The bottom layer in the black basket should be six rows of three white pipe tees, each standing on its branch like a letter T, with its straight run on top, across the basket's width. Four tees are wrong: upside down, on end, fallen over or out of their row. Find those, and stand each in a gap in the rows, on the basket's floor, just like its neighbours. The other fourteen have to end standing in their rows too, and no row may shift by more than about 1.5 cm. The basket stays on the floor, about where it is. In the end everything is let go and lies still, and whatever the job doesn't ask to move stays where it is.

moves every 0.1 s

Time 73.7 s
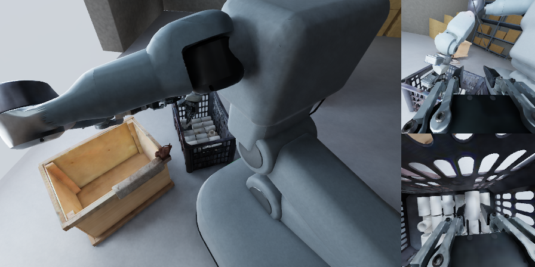C548 R475702451470595492474500597034e567572465 L477629413591510541541464416048e418563316

R499507502 L503499494498499497500
R500506500 L502499496
R500504499 L501500497
R500502500e496496500
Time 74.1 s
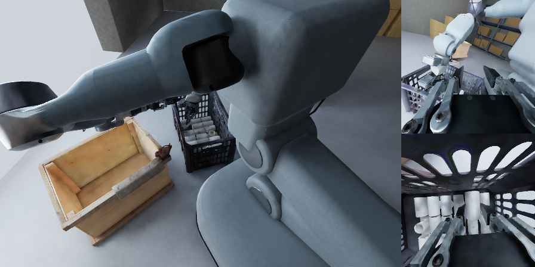C548 R475703451470595492475500597034e566573464 L478629412591509541541463417048e418562315

Re496496500
hold
R499499502
hold
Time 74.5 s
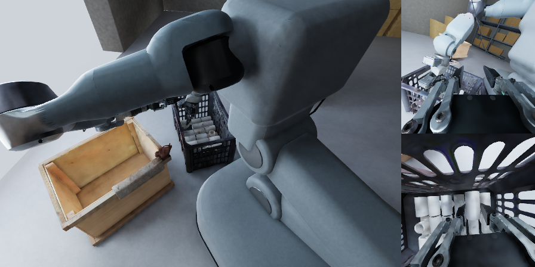C548 R475703451470595492474500597034e565572464 L478629412591509541541462417048e418562315

hold
hold
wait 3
R499505501
R499511502
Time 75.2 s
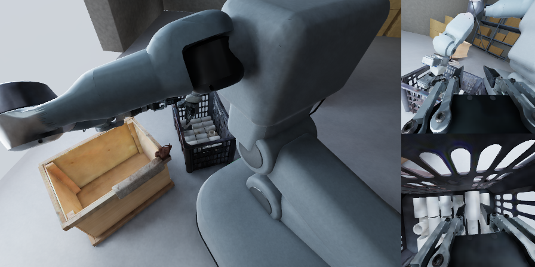C548 R475704451470595493474499597034e565572464 L478629411591509541541462417048e418562315

R500518501
R502520500
R502517499
R502513500
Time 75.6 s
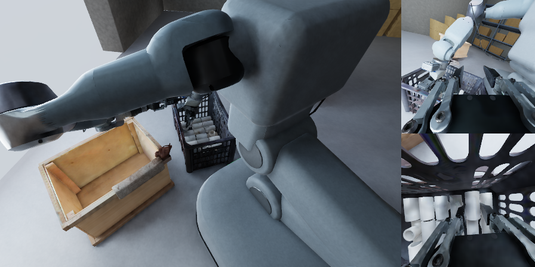C548 R475710451470595493474499597034e563576461 L478629411591509541541462417048e418562315

R502508500
R502507500
R501508499
R502509498
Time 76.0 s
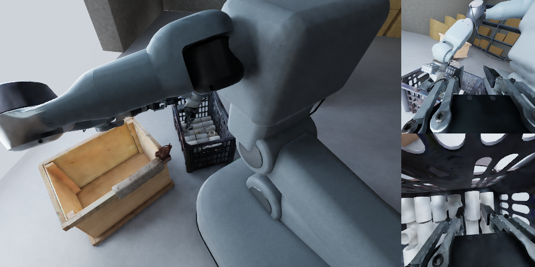C548 R475713452470595493475499597034e562578460 L478629411591509541541462417048e418562315

R502509499
R502508500
R502507499e503509497
R502505498e504507498
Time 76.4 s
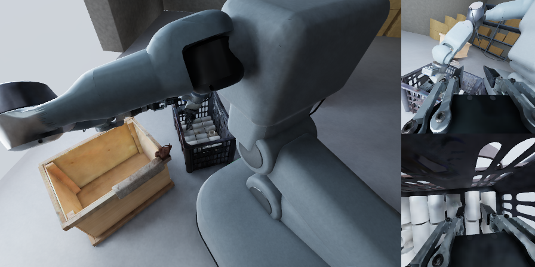C548 R475715451470595493474499597034e562580459 L478629411591509541541462417048e418562315

R501502498
R502501501
hold
hold
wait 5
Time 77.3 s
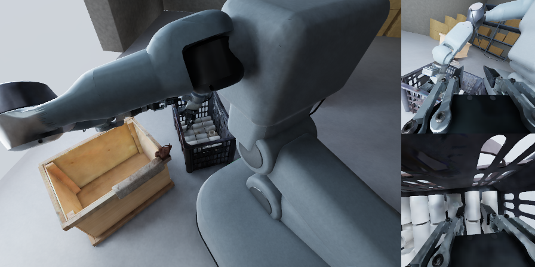C548 R475716451470595493474499597034e562581459 L478629411591509541541462417048e418562315

R500500500499500501514
R500500500499500501505
hold
hold
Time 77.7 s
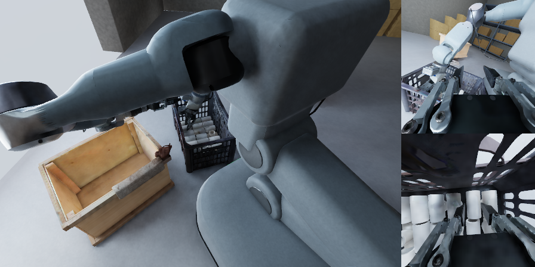C548 R475716451470595492474500597039e563581459 L478629411591509541541462417048e418562315

hold
hold
hold
R502486500
R504471501
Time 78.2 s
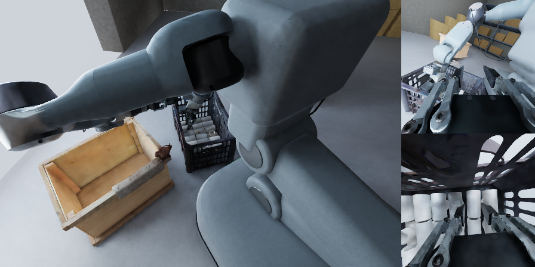C548 R476713451470595492475500597038e564580460 L478629411591509541541462417048e418562315

R508465495500506498500
R512467485499511497500
R509479481498507498500
R509488481499509497506
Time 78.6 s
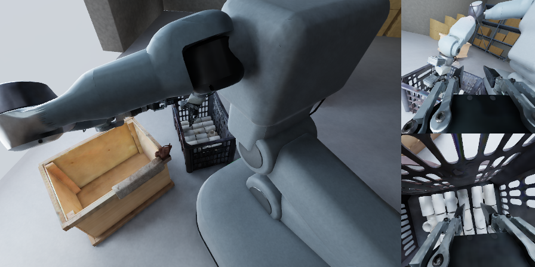C548 R481703448473596495487501599039e571575465 L478629411591509541541462417048e418562315

R513493480499515496506e506500501
R516497471497517495500e505503500
R518499473498516494500
R516500475499517495500
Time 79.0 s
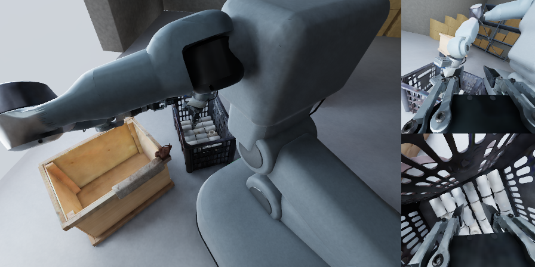C548 R487702440480598500513503599044e574578464 L478629411591509541541462417048e418562315

R516502473498517495500
R515503472497517495500e494506496
R515504474498517495500e490502497
R515504477500516494500
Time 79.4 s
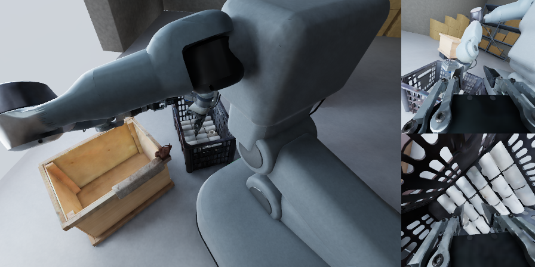C548 R493704431488599502539503592044e574582462 L478629411591509541541462417048e418562315

R515505475499517494500
R508503482498510497500
R507502485498508497500
R508502486499511497500
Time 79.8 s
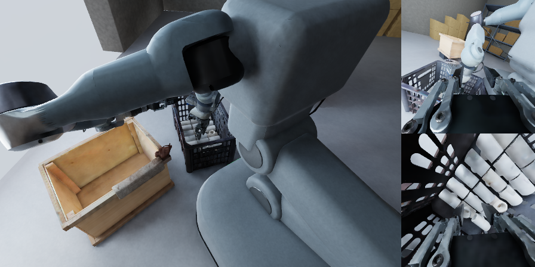C548 R498705424494600502554502584044e574586459 L478629411591509541541462417048e418562315

R509503484499510497500
R505502488499505498500
R503501491500505498500
R504501492500506498500
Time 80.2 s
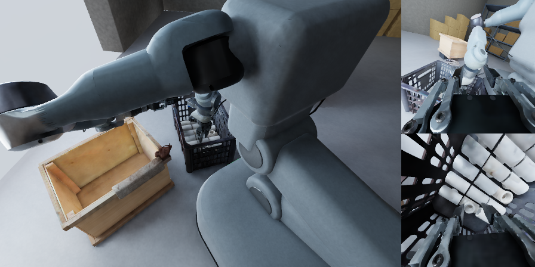C548 R500706420497600502561501579044e574589458 L478629411591509541541462417048e418562315

R505502491499505499500
R504501493499504499500 Le498496503
R504501493499504498500 Le498496503
R504501494500505498500e506511493
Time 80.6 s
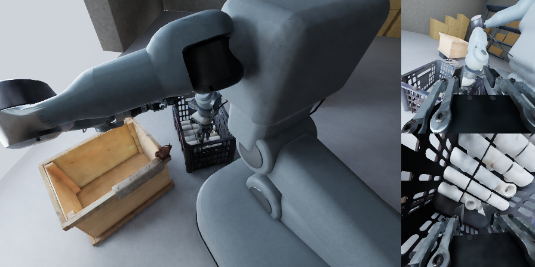C548 R502707417499600501567500574044e574592456 L478629411591509541541462417048e418562316

R503501493500505499500e507513492
R503501494499503499500
R502500499
hold
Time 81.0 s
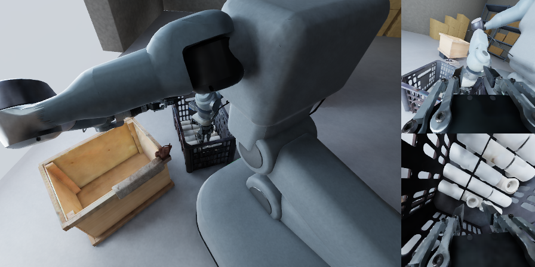C548 R502707416500600500570500572044e576594454 L478629411591509541541462417048e418561316

hold
hold
R501508500
R501517499500501500500
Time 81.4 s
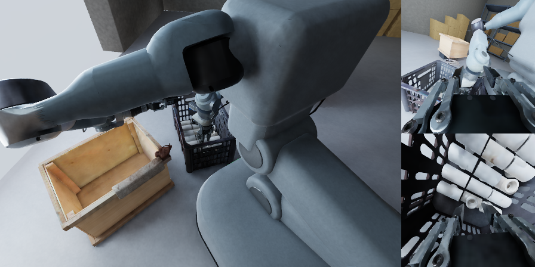C548 R502709416500600501570499571044e576595454 L478629411591509541541462417048e418561316

R501517498
R501512498
R500507500e504509493
R500505498e505509493
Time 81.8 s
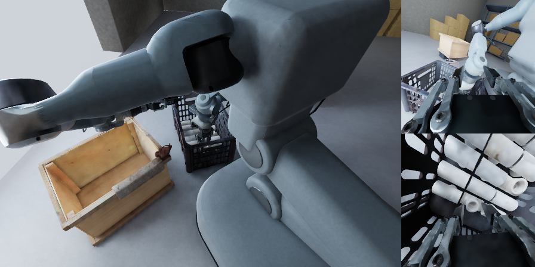C548 R502713416500600500570500571044e576598452 L478629411591509541541462417048e418561316

R501503498
hold
R500501501500500500478
R500501500500500500478
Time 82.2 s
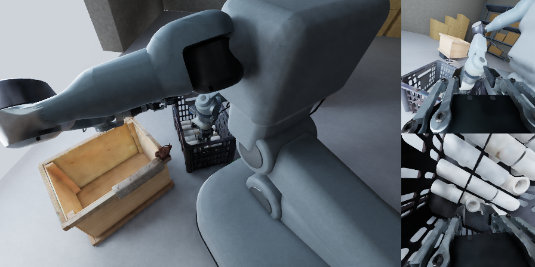C548 R503714416500600500570500571035e576599451 L478629411591509541541462417048e418561316

R500501500500500500484
R500500499500500500490
R500500499500500500490
R500500499500500500490
R500490499
R500480500
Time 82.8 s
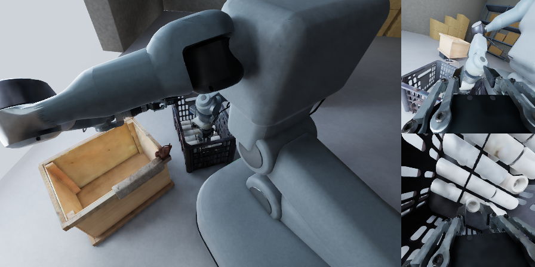C548 R503712415501600500570499571033e577598451 L478629411591509541541462417048e418561316

R498468500
R497462502499500502490e514493508
R497468500e514495506
R498469500497502506490
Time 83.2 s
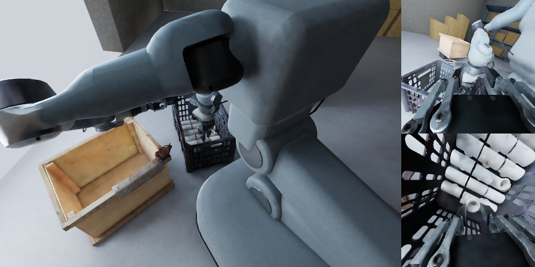C548 R503700416499600499571502570033e583595455 L478629411591509541541462417048e418561316

R499465499495502509490
R499461504494503510490
R497460501492503513490
R498460502490504516490
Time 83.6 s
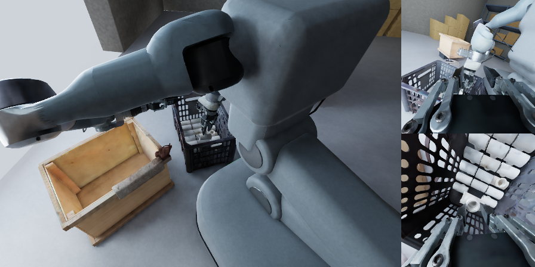C548 R503686417483598489573520566033e597590459 L478629411591509541541462417048e418561316

R500475502494503510490e537492501
R500477502494503510490e536494497
R499472499491503514490
R503470506490505516490
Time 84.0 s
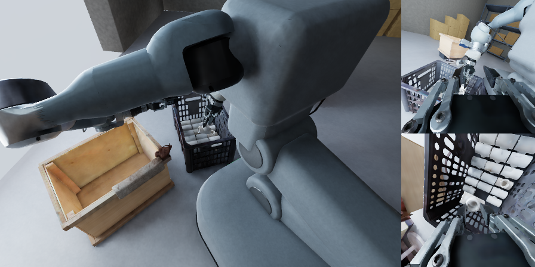C548 R503675418464591480570540558033e614585458 L478629411591509541541462417048e418561316

R501470503490505517490
R502472503490505516490
R502473502490504516490
R502474504490504516490 Le498496503
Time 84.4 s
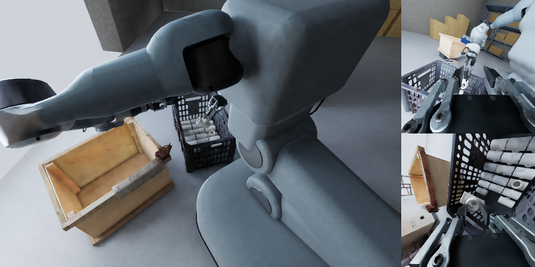C548 R503664420442576471561564546033e632578454 L478629411591509541541462417048e418561316

R503475504489505516490 Le498496503
R502475505490505516490 L506501502499499498500
R503477506490505515490 L511501504499498496500
R502478506490505515490 L519502506497497493500
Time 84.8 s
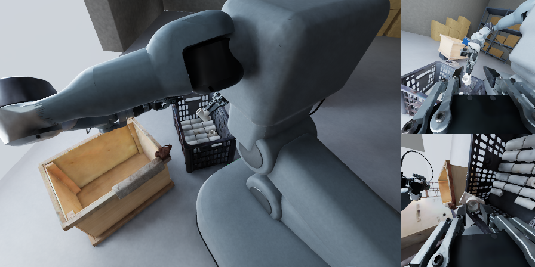C548 R504653421424555465546583531033e643574449 L481629413590506543542460419048e418562317

R503478507490506515490 L521503508496497492500
R503479507490506515490 L526504507496497491500
R503479507490505515490e511503488 L527504508496496490500
R503479507490505515490e509506488 L525504507496496491500
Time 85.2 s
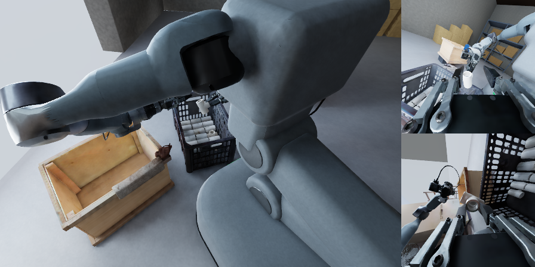C548 R505643423412531464527595515033e648573445 L490629418588497548541451423048e418566320

R503479507490505515490 L522504506496497492500
R503480506490505515490 L516502504497498494500
R502483506492505513490 L512503502498499496500
R501488504494503509490 L506502501
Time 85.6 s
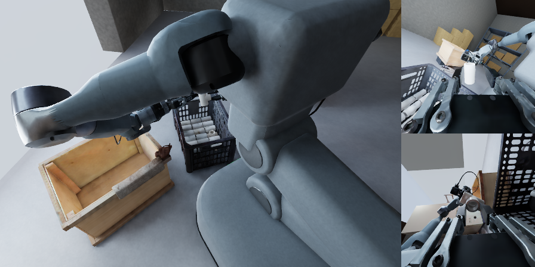C548 R506636425406510467509600503033e649576442 L496629420586492551539446426048e419569322

R500490503495502507490 L503502500e502504498
R499490504495503507490 Le501503497
R500491503496502506490
R500493502497502505490
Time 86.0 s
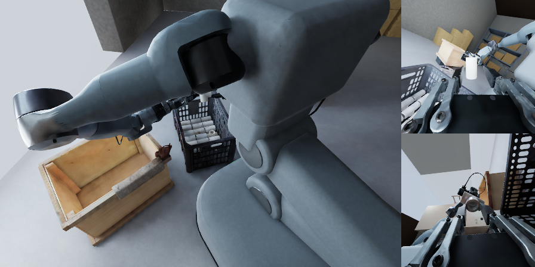C548 R506632426405498470500600496033e648578441 L497629420586492551539445426048e420571321

R499495502498501504490
R499495501497501504490
R500493502497501504490
R500493501497502504490
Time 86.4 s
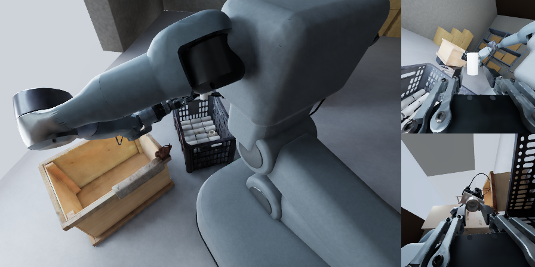C548 R506629426404491472493599492033e648579441 L497630420586492551539445426048e419571321

R500495501498501503490
R499498500
hold
hold
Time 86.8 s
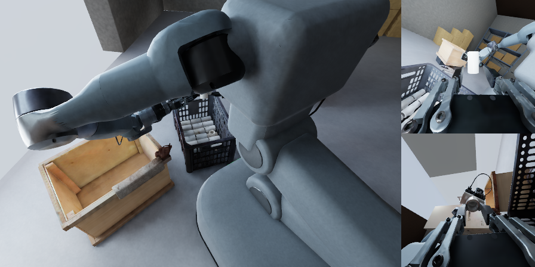C548 R506629426404489473491599491033e648580441 L497630420586492551539445426048e420571321

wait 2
L506499502500499498500
L511498505500498496500
L517498505500499497500
L519498506
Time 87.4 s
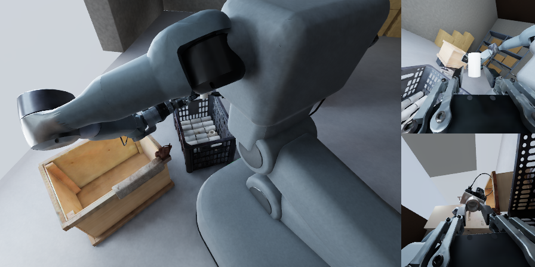C548 R506629426404489473491599491033e648580441 L499629422584490553539444427048e420572322

L515498505
L512498504
L508499502
L507499501
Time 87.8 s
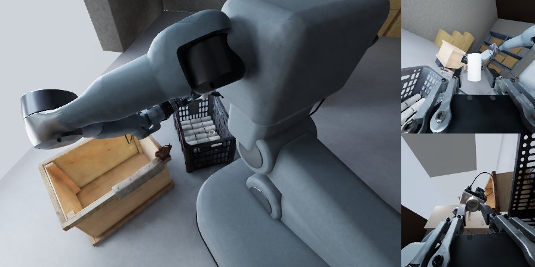C548 R506629426404489473491599491033e648580441 L504629424584490553539444427048e420573324

L504499501
L503499500
L502500500500501500475
L502500500500501500475
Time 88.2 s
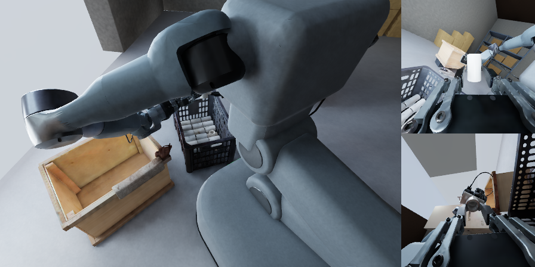C548 R506629426404489473491599491033e648580441 L504629424584490553539444427037e420573324

L502500500500500500482
L501500500500500500490
L501500499500500500490
L501500499500500500490
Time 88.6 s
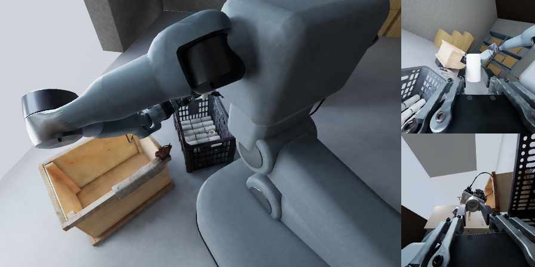C548 R506629427404489473491599491033e648580441 L504629424584490553539444427033e420573324

R500500499500500500516
R500500500500500500516
R500500500500500500513
hold
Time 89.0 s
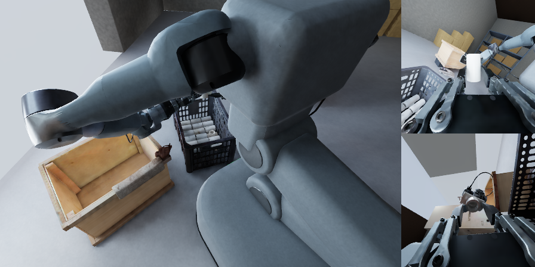C548 R506629426404489473491599491047e648580441 L505629424584490553539444427033e420573324

hold
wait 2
R512502503
R524503506
R528502512506500500500 L500507499500502505490
